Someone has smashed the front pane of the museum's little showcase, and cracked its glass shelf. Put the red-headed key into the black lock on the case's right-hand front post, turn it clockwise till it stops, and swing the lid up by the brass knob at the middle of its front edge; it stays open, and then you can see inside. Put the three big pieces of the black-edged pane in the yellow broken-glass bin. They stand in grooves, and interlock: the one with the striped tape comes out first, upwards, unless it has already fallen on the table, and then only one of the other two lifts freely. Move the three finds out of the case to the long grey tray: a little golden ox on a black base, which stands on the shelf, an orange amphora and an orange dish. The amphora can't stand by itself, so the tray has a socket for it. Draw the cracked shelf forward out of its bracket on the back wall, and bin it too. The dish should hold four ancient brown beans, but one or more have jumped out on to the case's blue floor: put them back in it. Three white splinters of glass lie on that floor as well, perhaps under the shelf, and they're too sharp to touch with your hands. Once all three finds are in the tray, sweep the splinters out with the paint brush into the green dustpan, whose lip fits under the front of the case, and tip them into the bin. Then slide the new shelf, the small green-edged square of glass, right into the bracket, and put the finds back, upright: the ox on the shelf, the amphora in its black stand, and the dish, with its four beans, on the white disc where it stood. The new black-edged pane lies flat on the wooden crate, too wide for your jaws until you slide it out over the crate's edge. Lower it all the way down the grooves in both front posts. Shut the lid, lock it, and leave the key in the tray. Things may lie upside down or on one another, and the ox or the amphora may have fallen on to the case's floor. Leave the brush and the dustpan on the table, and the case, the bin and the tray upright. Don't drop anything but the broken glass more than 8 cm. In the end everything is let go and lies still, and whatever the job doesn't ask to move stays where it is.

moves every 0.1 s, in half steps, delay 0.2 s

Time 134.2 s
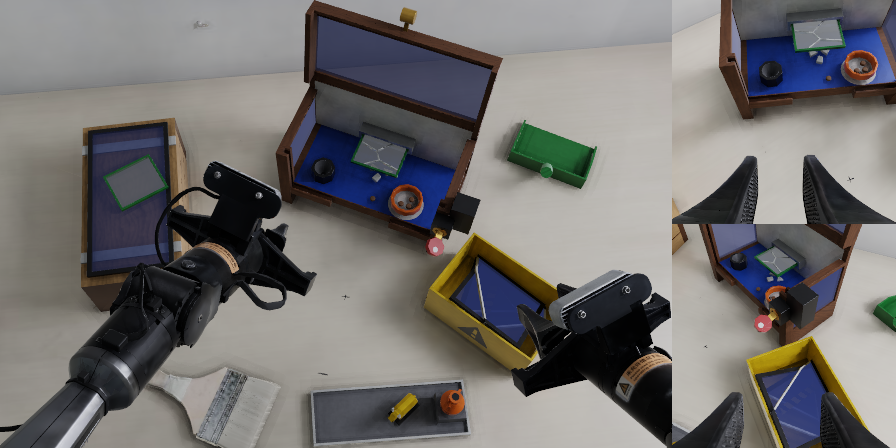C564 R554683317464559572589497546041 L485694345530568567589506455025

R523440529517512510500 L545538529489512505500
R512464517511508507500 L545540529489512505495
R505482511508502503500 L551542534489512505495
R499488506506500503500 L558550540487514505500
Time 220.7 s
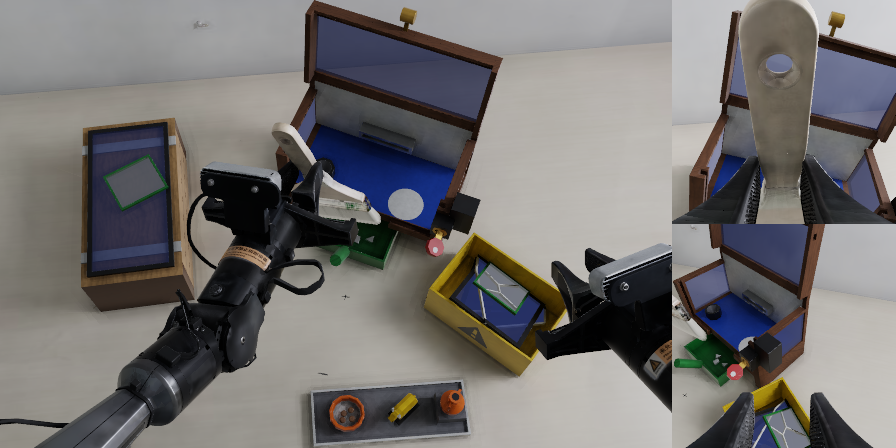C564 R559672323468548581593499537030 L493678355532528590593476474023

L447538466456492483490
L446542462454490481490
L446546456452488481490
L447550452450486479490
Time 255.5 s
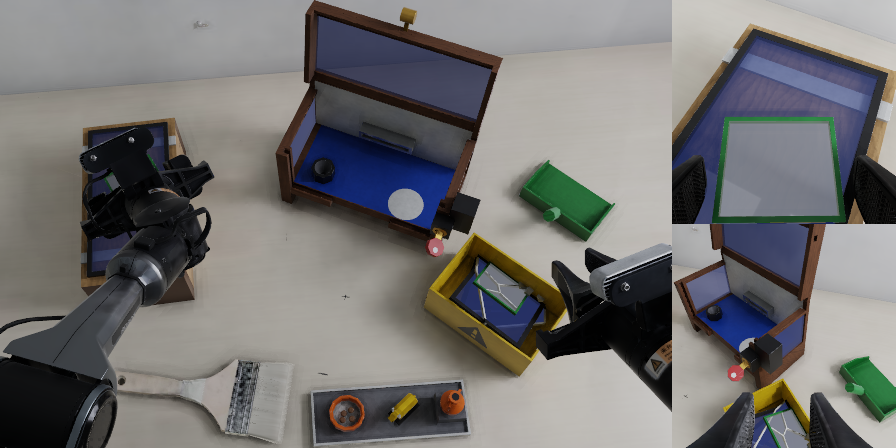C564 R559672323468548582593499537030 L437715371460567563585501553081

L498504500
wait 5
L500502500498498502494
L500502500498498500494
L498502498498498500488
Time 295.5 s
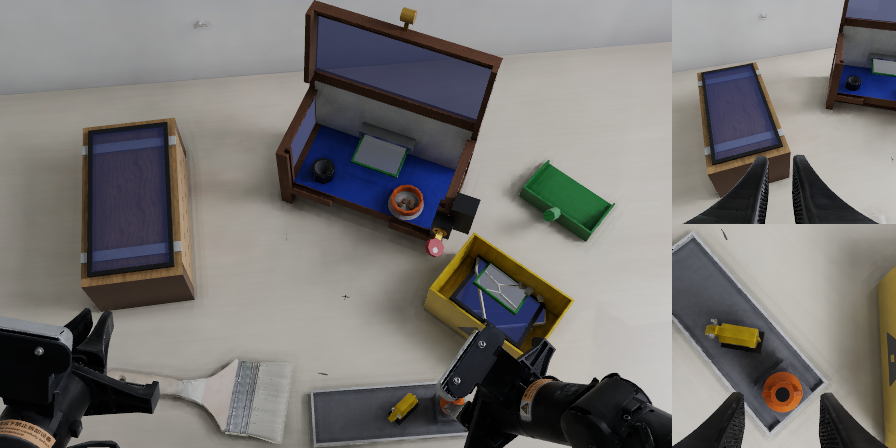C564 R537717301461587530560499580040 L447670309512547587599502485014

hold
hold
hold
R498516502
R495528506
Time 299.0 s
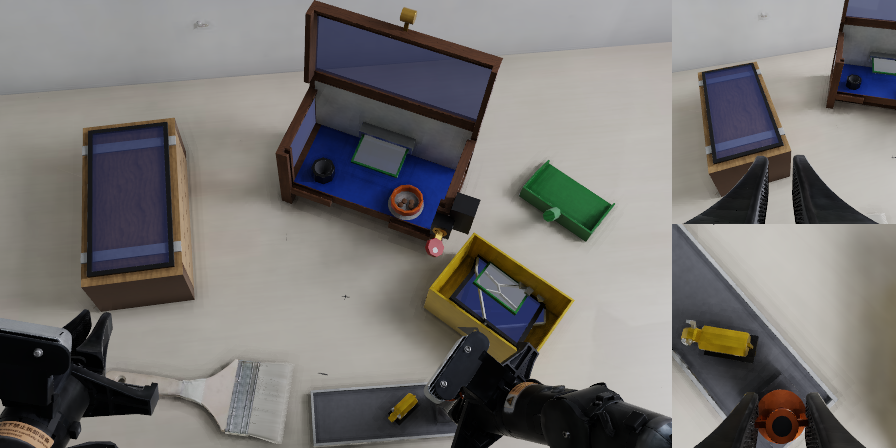C564 R535727303461587530559499580026 L447670309512547587599502485014

R462416552498504502500
R451428565
R453448567498506500500
R455464564496506500500
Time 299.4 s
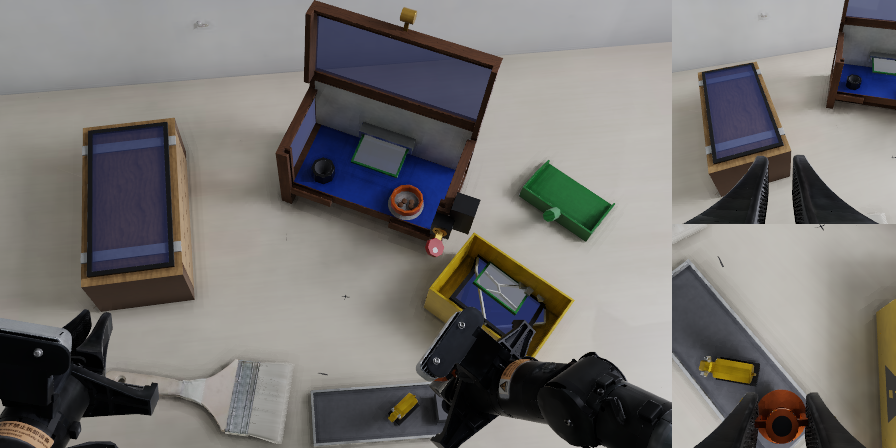C564 R531715307460586531560499580026 L447670309512547587599502485014

R469476547496506500500
R468476551
R466476557498504500500
R459472568498506500500
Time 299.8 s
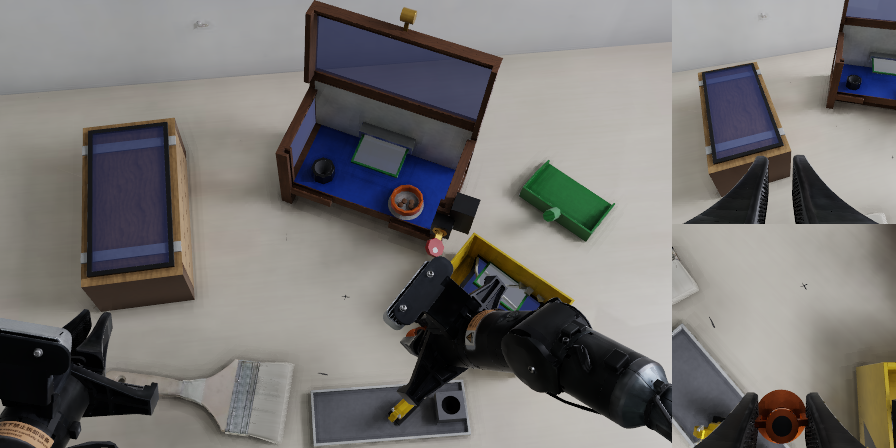C564 R523710317460586531562500579026 L447670309512547587599502485014

R470478553
R472480555
R469480561498506498500
R462478572498506498500
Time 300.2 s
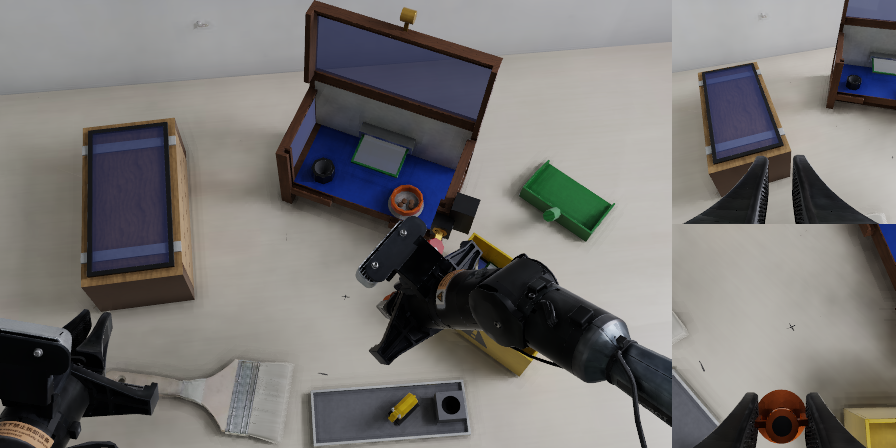C564 R517706327461586532563500577026 L447670309512547587599502485014

R472482555498506500500
R476484558498506500500
R473486565498506500500
R468484577500508500500
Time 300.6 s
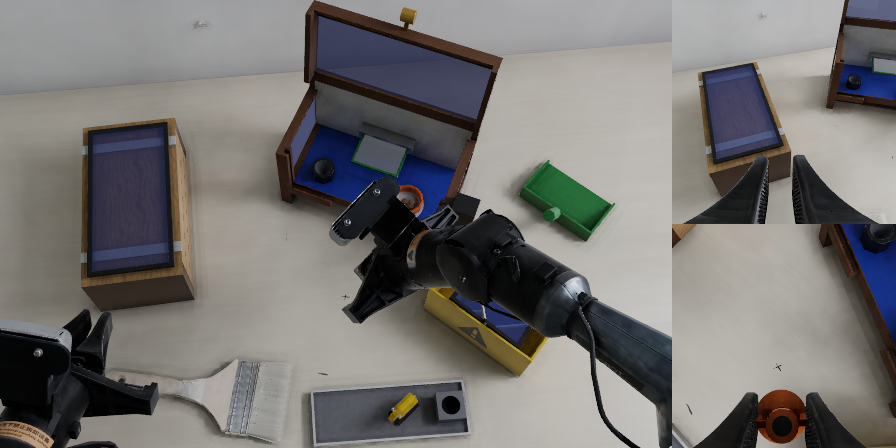C564 R510704337462586532565500576026 L447670309512547587599502485014

R477486560500506500500
R479490560498508498500
R479492568498508498500
R473494580498510500500
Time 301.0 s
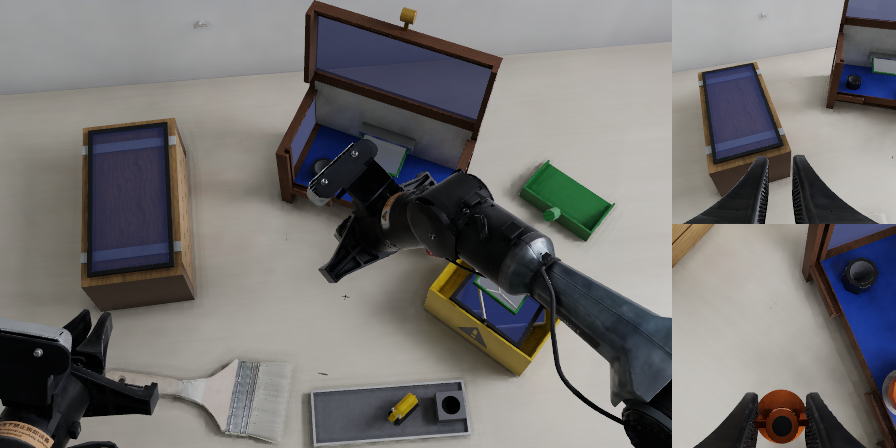C564 R505703347463586534568500574026 L447670309512547587599502485014

R483494561500508500500
R487500561500508500500
R487502569500510498500
R486504577500510498500
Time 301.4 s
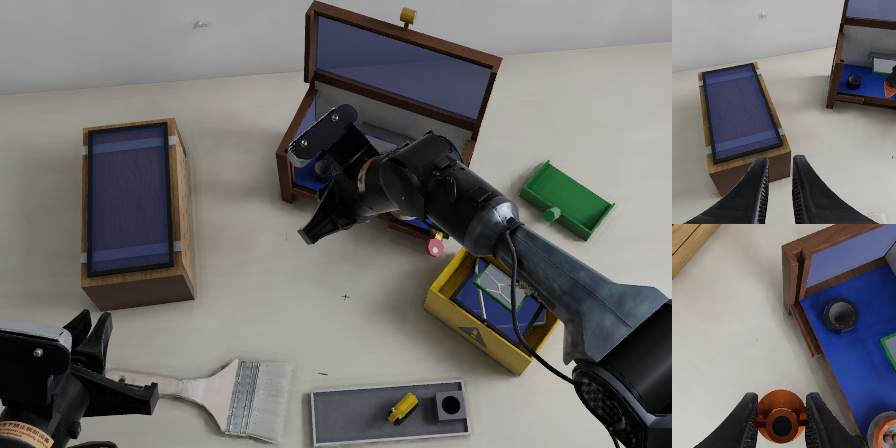C564 R500703358464587535571500571026 L447670309512547587599502485014

R493502562498510498500
R498504552498508498500
R501504544500508500500
R504504541500508500500
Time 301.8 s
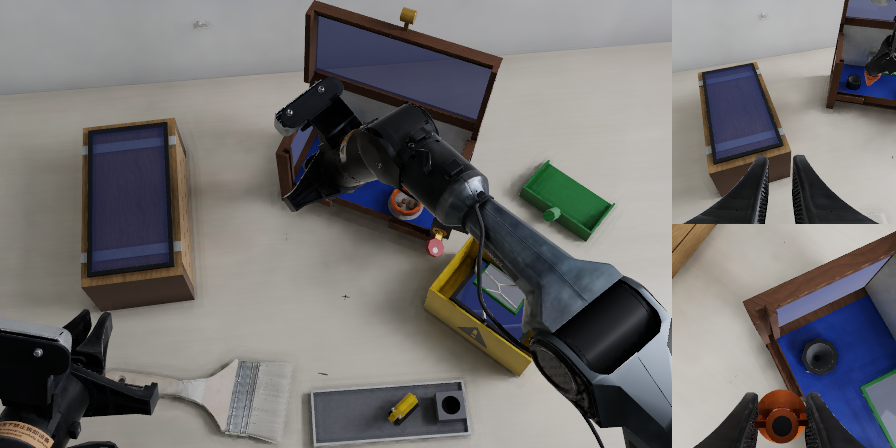C564 R496706369467587537574500568026 L447670309512547587599502485014

R504504535500506500500
R505500529500506500500
R505498525
R506496521
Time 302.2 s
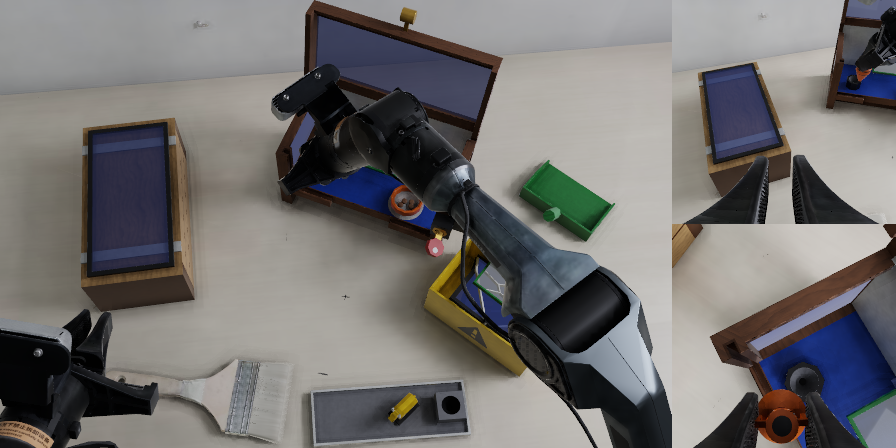C564 R495708375468587538576499565026 L447670309512547587599502485014

R508494521500504498500
R508496521
R508494519500506500500
R509494513
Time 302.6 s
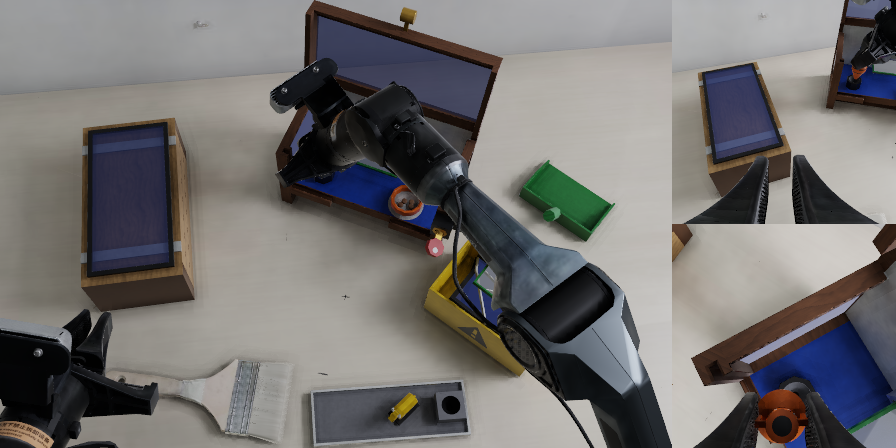C564 R495709378469587539577499564026 L447670309512547587599502485014

R509492507
R508490505
R508488505
R508488505
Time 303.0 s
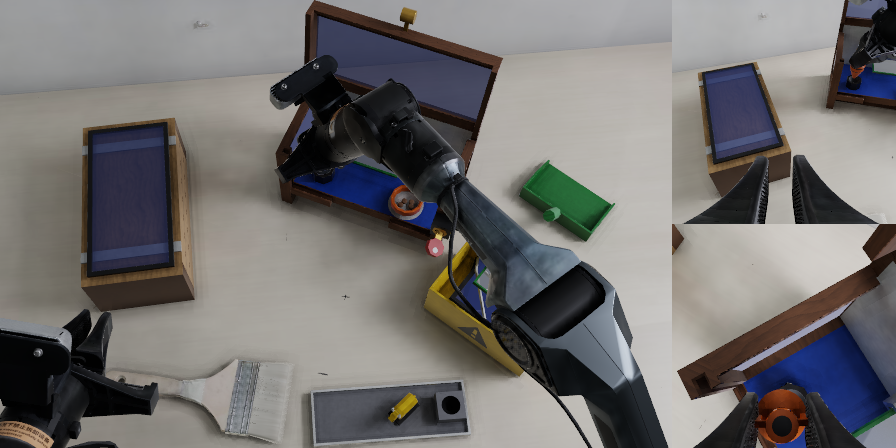C564 R495710380469587539578499563026 L447670309512547587599502485014

R508488503
R508490503
R506494503
R502492500
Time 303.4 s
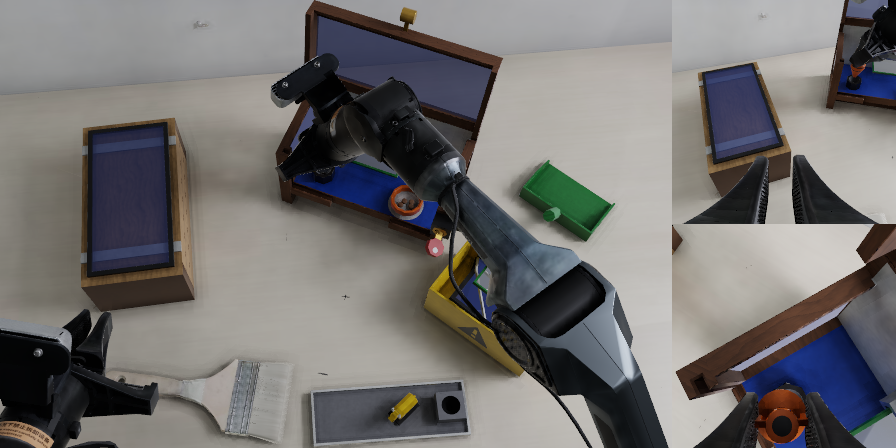C564 R495710380470587539578499563026 L447670309512547587599502485014

R500492500
R500494500
R498494500
R498494500
R500494500
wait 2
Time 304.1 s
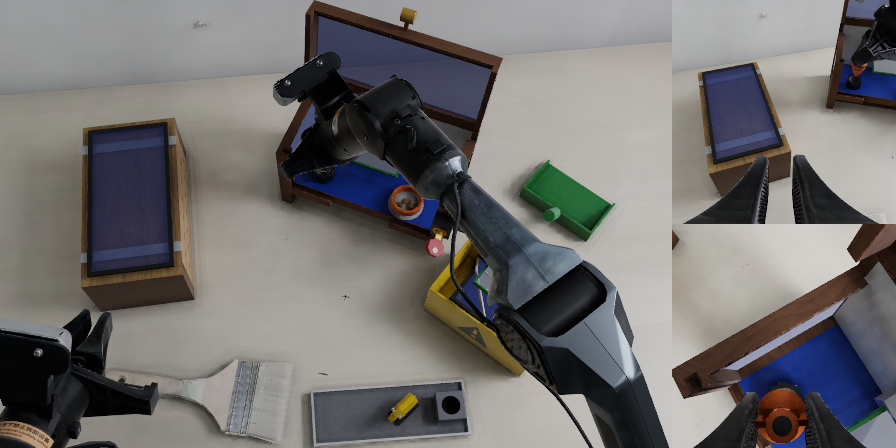C564 R496709380470587539578499562026 L447670309512547587599502485014

hold
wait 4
R498516500500498498500
R498528500
R496528500
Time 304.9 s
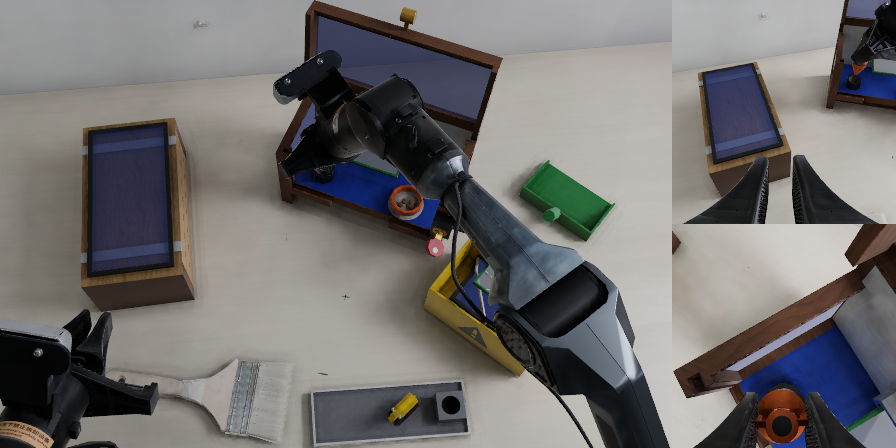C564 R496709380470587539578499562026 L447670309512547587599502485014

R496526504
R493522505
R493520505504498498500
R493520505
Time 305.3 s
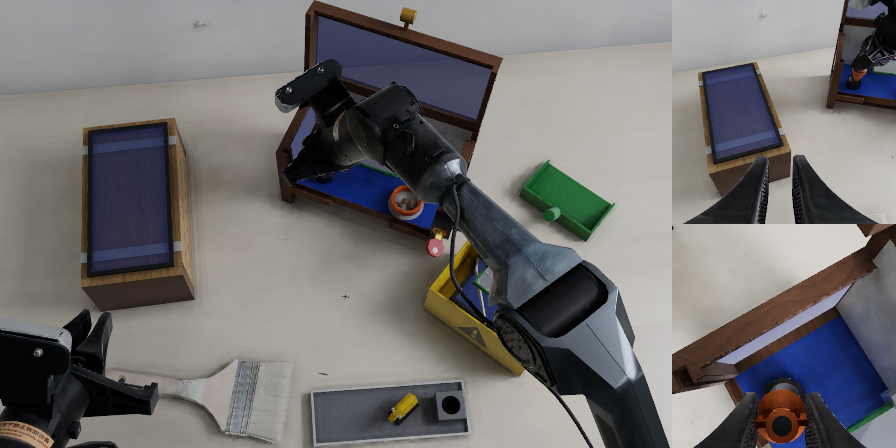C564 R496713380471588538578499562026 L447670309512547587599502485014

R494516503
R494522503
R494526501
R494522503
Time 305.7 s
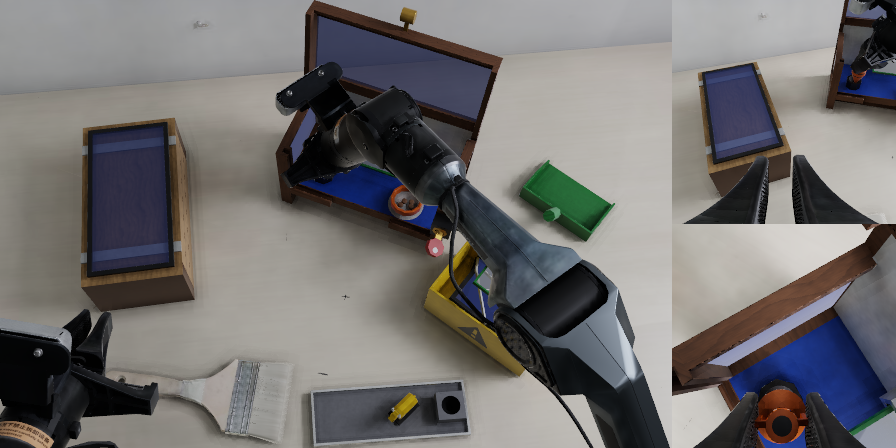C564 R497714380471587539578498562026 L447670309512547587599502485014

R492518501
R494514501
R494514501
R494514501
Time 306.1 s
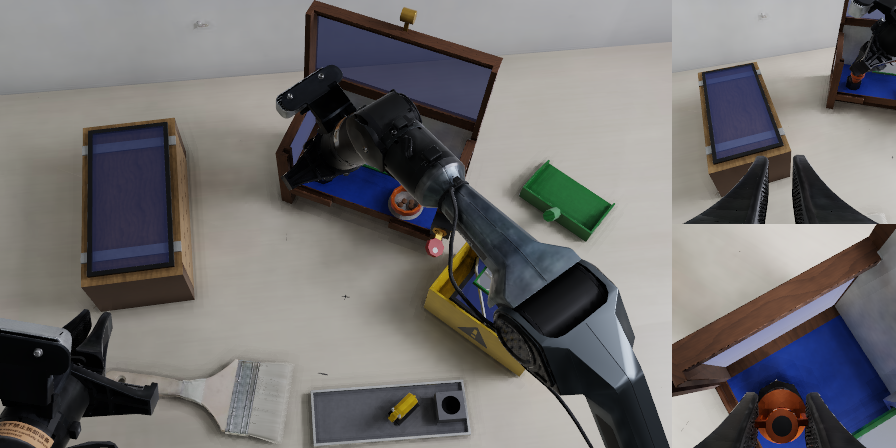C564 R497716381471587540578498562026 L447670309512547587599502485014

R494514499
R494512499
R498508500
R498506500
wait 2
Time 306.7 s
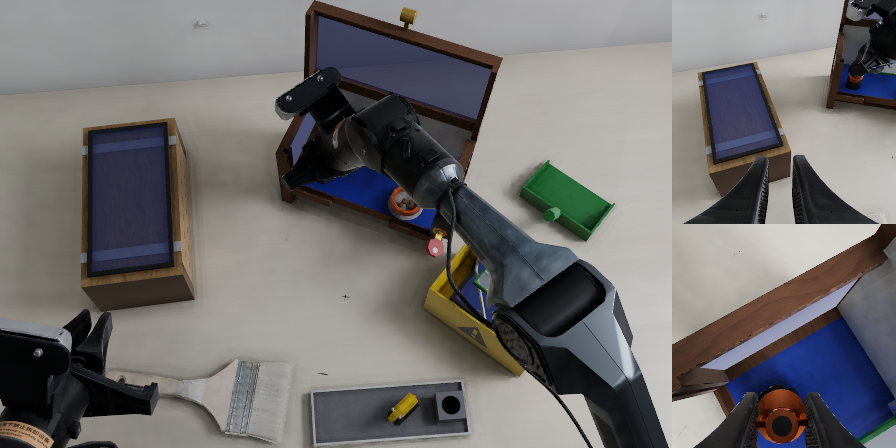C564 R496717381471587540578498562026 L447670309512547587599502485014

hold
hold
R502500500500500500516
R502500500500500500516
R500500500500500500509
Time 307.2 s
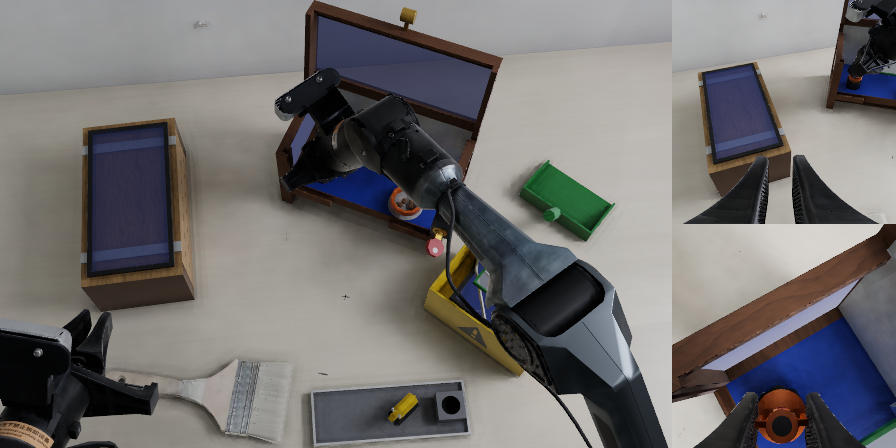C564 R496717381471587540578498562029 L447670309512547587599502485014

hold
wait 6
R505480494 L526514501498508498500
R509460489 L554528502496518498500
R512444483 L574542502494526495500
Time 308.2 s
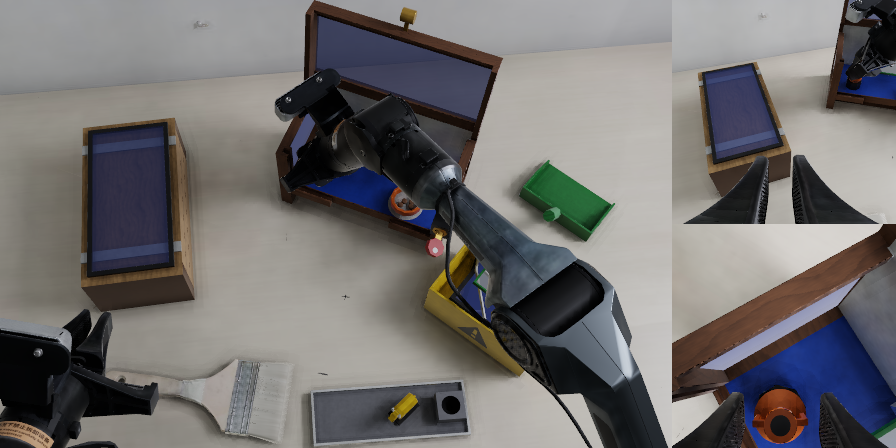C564 R496717381471587540578497562040 L447670309512547587599502485014

R510446485 L558540502494520497500
R525448476504502502500 L558546500492520497505
R540450464508506505500 L568548499492522497505
R549444457511508507500 L579554496490526495500
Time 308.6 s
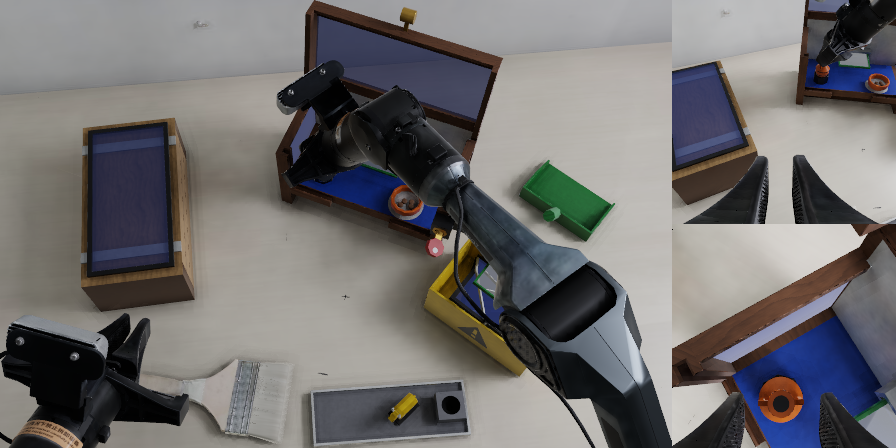C564 R497711379471587540578497562040 L456674309523548585597500474015

R533450475511506507500 L559542496492518497500
R535450476513508509500 L557542496492518497500
R544450468513508511500 L565544497492520499500
R555448460515510512500 L577552494492522499500
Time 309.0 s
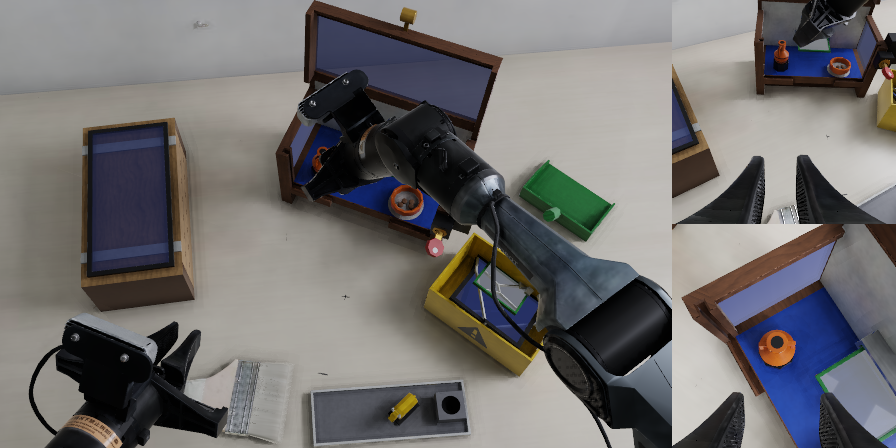C564 R504705372471585543579496561040 L467680308534550579593496463018

R541456474513508509500 L557542494494516499500
R541454474513508509500 L557544494494514499506
R546454467513510511500 L565544495492516499506
R555450458515510512500 L575552496492518501500
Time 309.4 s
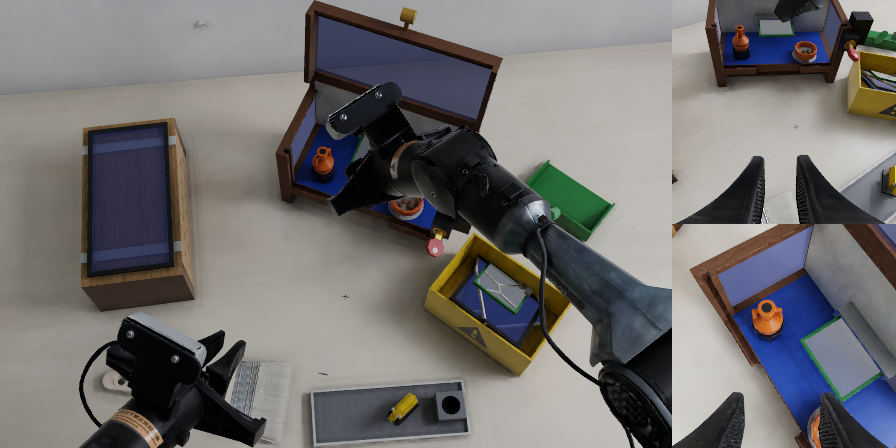C564 R511699365469582549581495559040 L477686307543553573588495453019

R541458472513510509500 L555540496494512501500
R541458472513508509500 L557538496496512502500
R548458465513510511500 L565540497496512502500
R557456456515510512500 L577548496496514502500
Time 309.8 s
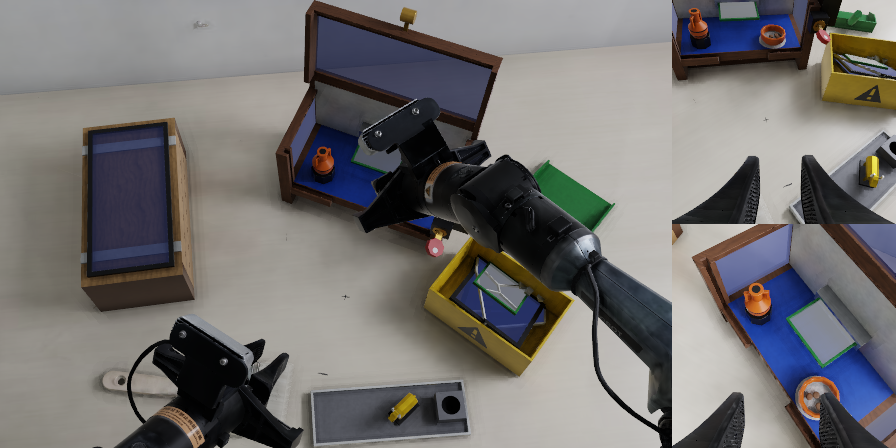C564 R518693358468577555583495556040 L487693306548556567584494445023

R541462470511508509500 L557532498498510500500
R541464470511508509500 L555534498500508502506
R548464463513508511500 L561540496500510504506
R559460454515510512500 L571552494499512506500
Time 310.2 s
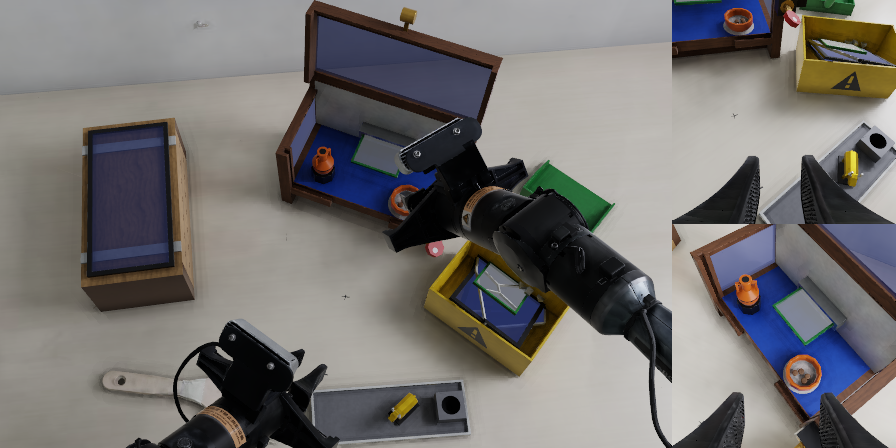C564 R526688352467573560585495553040 L497699306552559562580493440025

R544466468513508509500 L553538496500508504500
R544468466513508509500 L551540493501508506500
R548468461513508511500 L555548490501510506500
R559466452515510512500 L562558487501510508500
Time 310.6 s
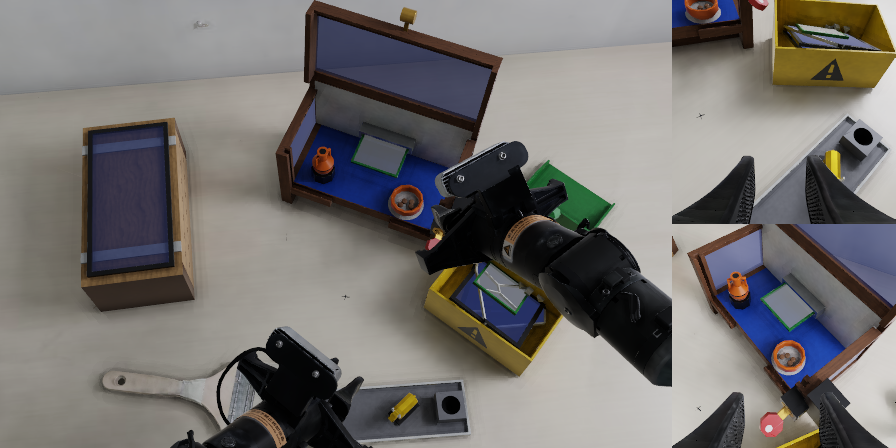C564 R534683345467568566587495549040 L506706305553561559577494436028

R544472466511508511500 L545544489501508506500
R544474464511508511500 L544546487503508506500
R549474459513508511500 L548554485503508506500
R555472452515508512500 L552560481503510506500
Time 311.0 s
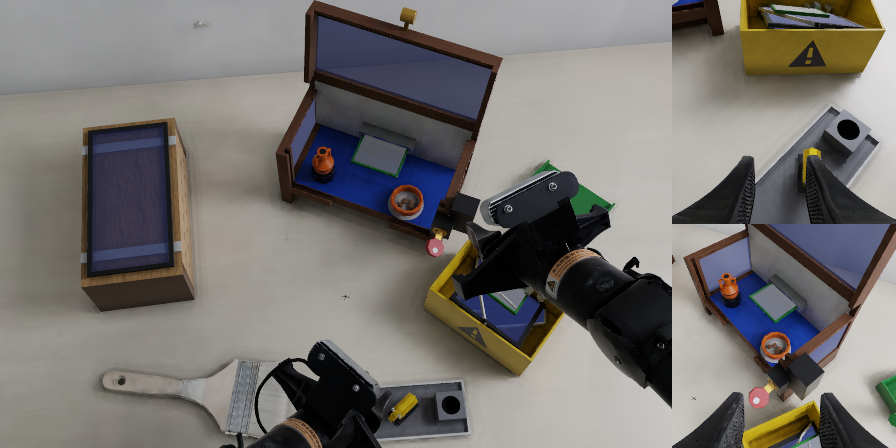C564 R542679337467562571589495546040 L515715303554563556574497433028

R542476462511508509500 L540548484503508506500
R535478470509506507500 L523526490
R531482473507506507500 L510510497
R533488473507506507500 L506504499
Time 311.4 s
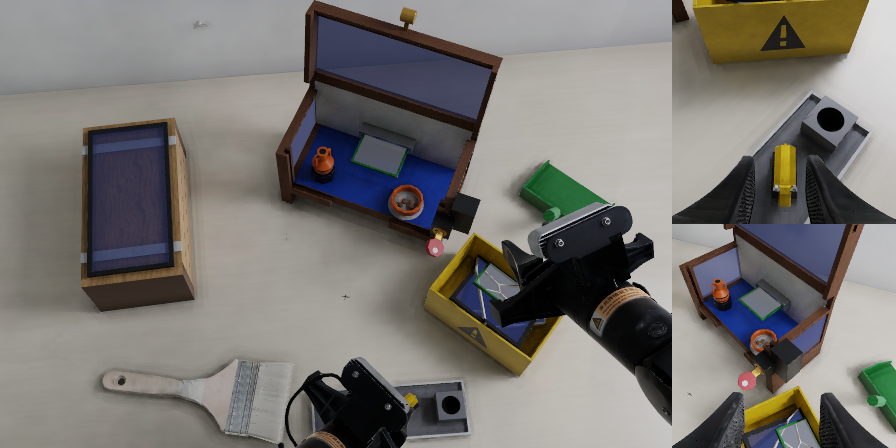C564 R550676330467556576591496542040 L521723300554565554571500429028

R529492475505504507500 L504504498
R522494478504504504500 L502504498
R518494482 L502506496
R516496484502504504500 L502504498
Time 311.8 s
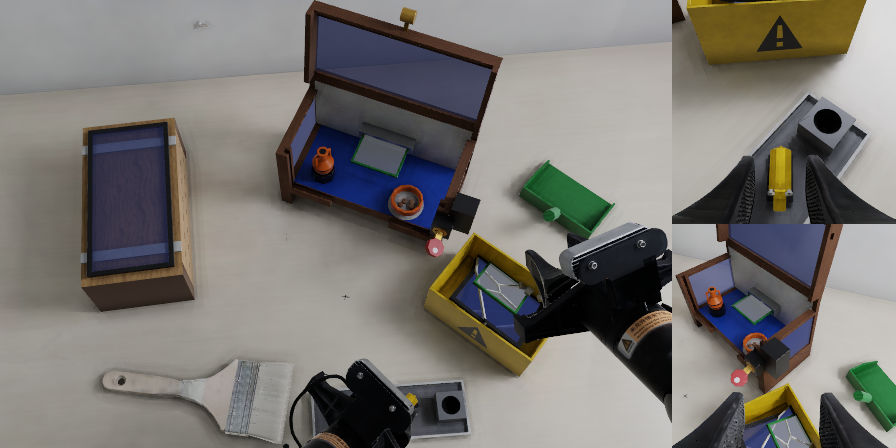C564 R555673327467551580591496540040 L522723300554565554571501429028

R518498486 L500504498
R516498486
R514498485500502504500
R509500489
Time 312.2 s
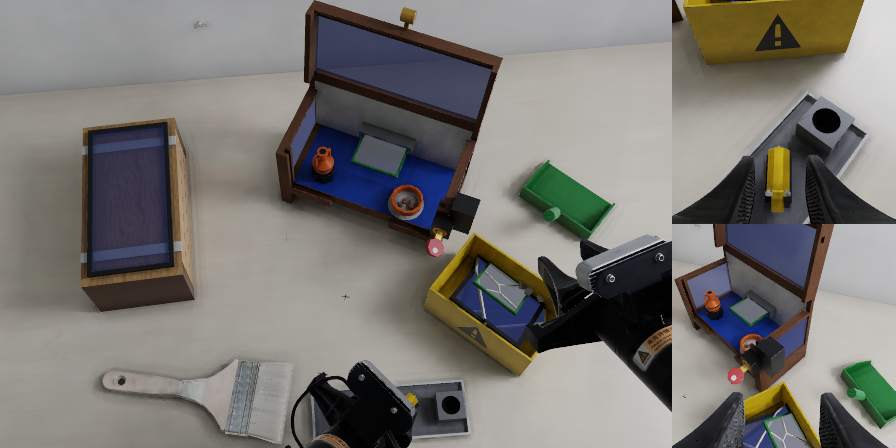C564 R557672324468549581592496539040 L522724300554564554570501429028

R505502492
R502502496
R502502496
R502502496
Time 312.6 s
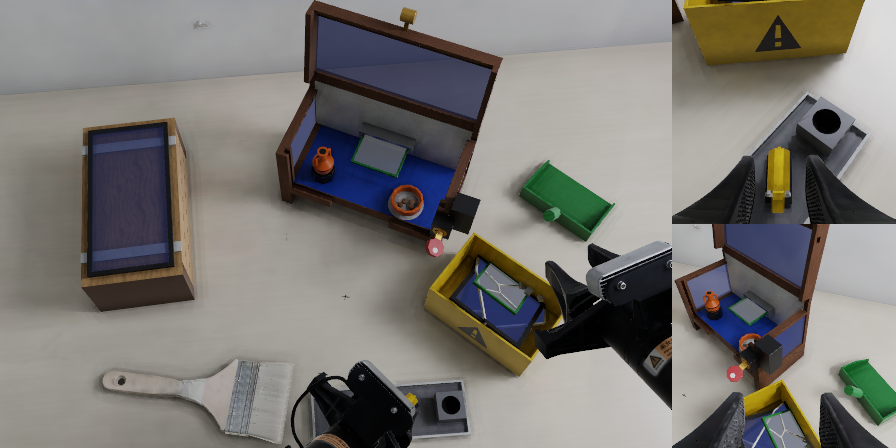C564 R558672323467548581592497539040 L522724300554564554570501429028

R502502496
hold
hold
hold
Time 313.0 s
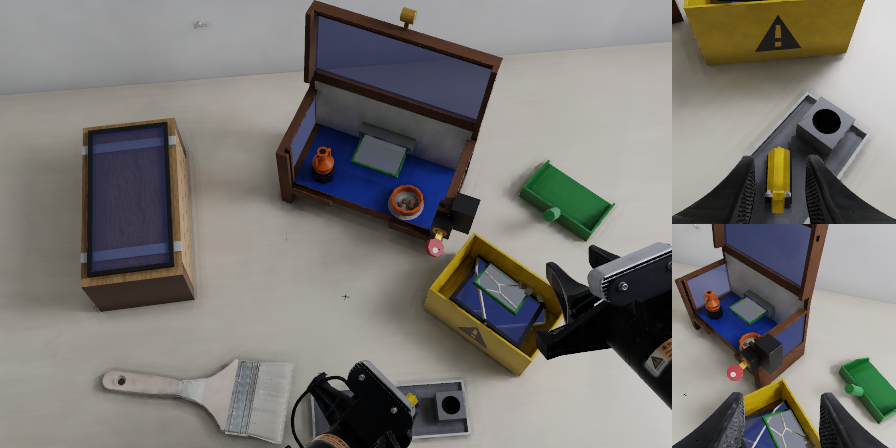C564 R558672323467548581592498539040 L522724300554564554570501429028

hold
L504514504
L507526509
L509530513
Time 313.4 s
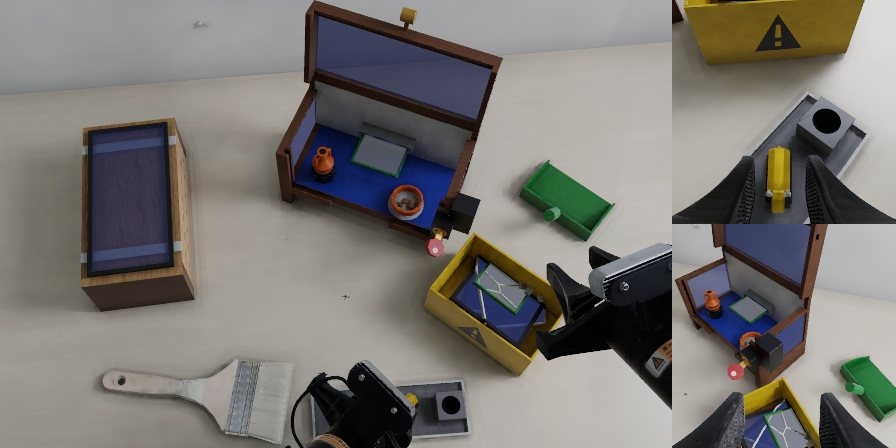C564 R559672323467549581592498538040 L522724300554564554570501429028

L511524513
L513510513
L512504515
L512502515501498494500
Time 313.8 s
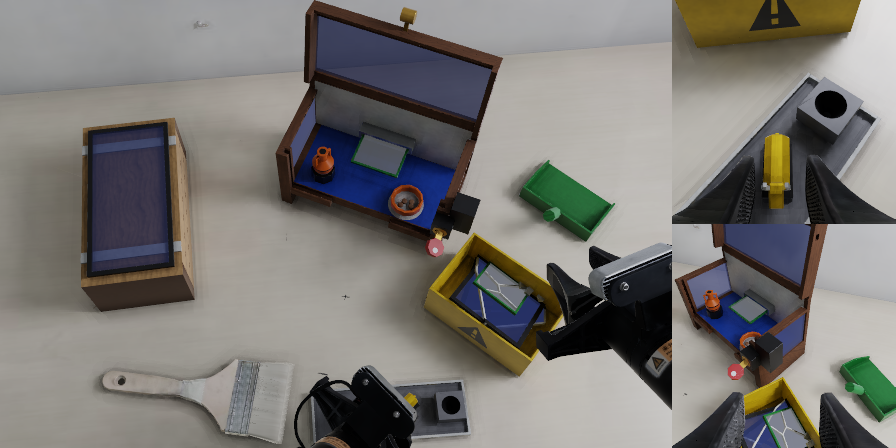C564 R559672323467549581592498538040 L523730300553566553569502428028

L510504515501498494500
L510506515
L512506517
L510500515
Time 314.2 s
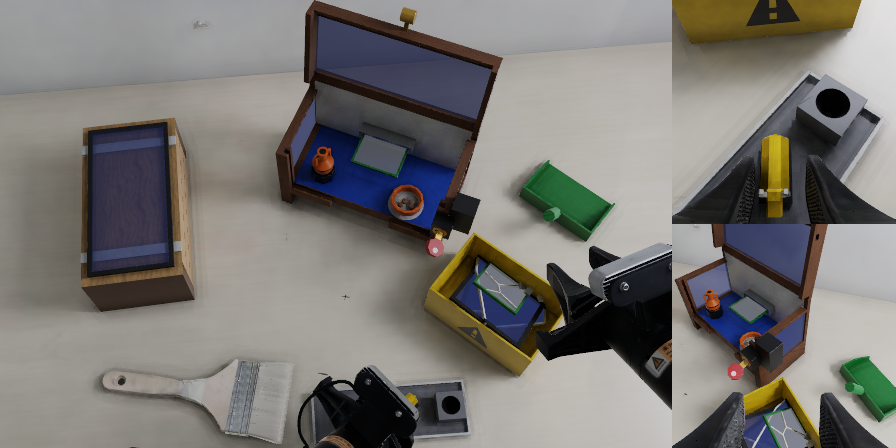C564 R559672323467549581592498538040 L524732301554566553569502428028

L509494513
L507490511
L507490511
L505490511
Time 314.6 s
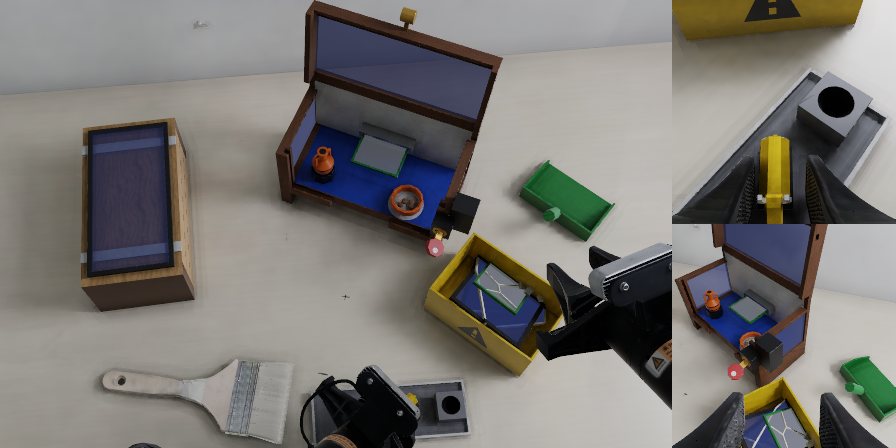C564 R559672323467549581592498538040 L524734302554566553569502428028

L505490511
L505492509
L503496506
L502498504
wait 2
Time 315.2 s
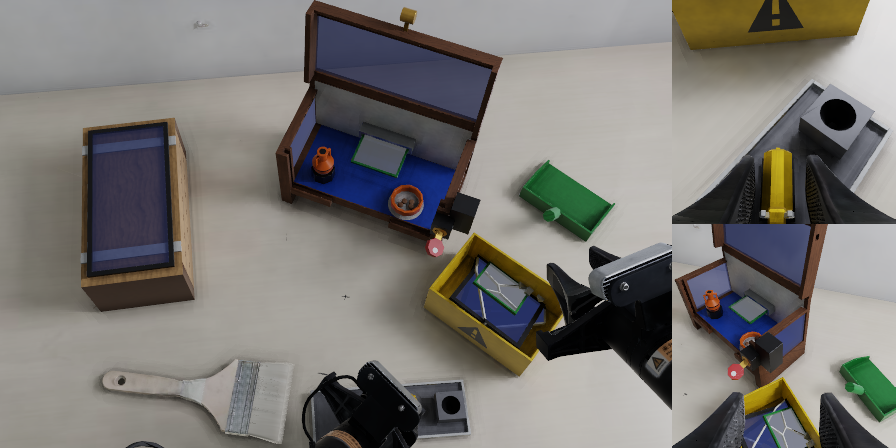C564 R559672323467549581592498538040 L525733303554564554570501428028

L500500500500500500495
L500500500500500500495
L500500500500500500490
L500500500500500500490
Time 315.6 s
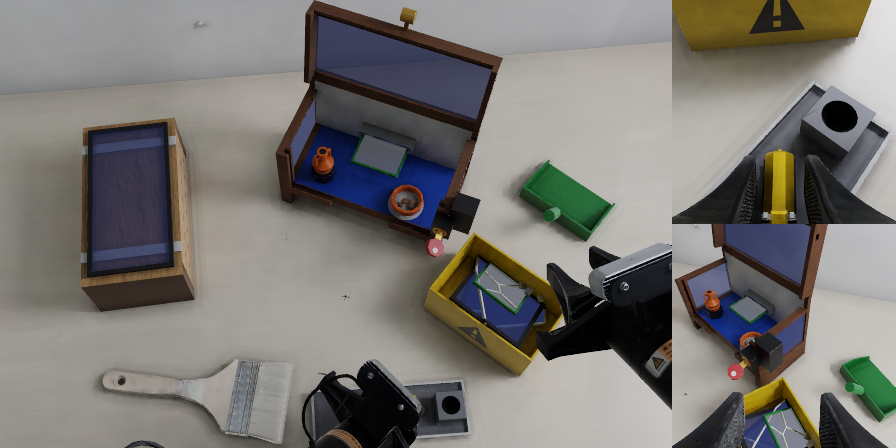C564 R559672323467549581592498538040 L525733303554564554570501428026

L500500500500500500490
L500500498500500500492
L500500500500500500493
L500500500500500500495
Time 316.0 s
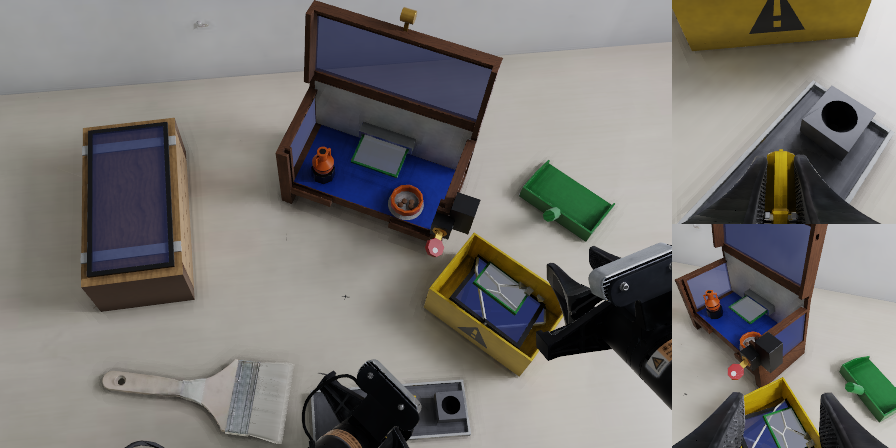C564 R559672323467549581592498538040 L525733303554564554570501428015

L500500500500500500495
L500500500500500500505
hold
hold
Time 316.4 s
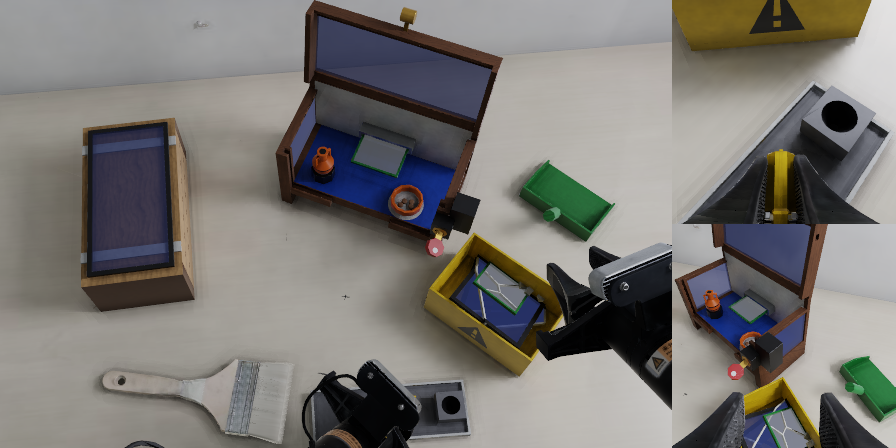C564 R559672323467549581592498538040 L525733303554564554570501428015

hold
L498474498
L498448498
L505420511498500498500
L509404525
